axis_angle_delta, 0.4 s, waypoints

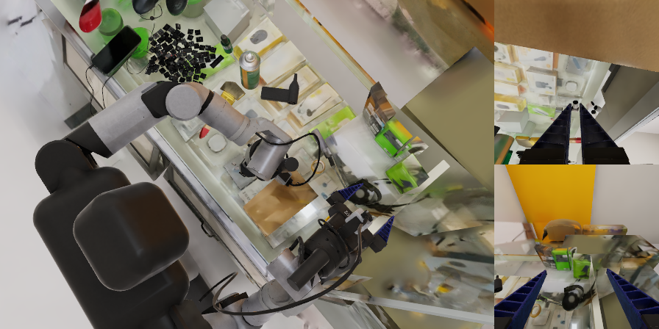R 538 -227 286, 96 13 -24, 13 -99 1, 103. L 377 75 16, -6 18 -98, -94 -34 0, 16. Camera 213 -160 1379, 11 16 -98, 83 -56 0

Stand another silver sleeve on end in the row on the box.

left position: -0.1 0.1 -0.5; rotation: 0.63 -0.09 -0.77 0.3; gripper: 1.5
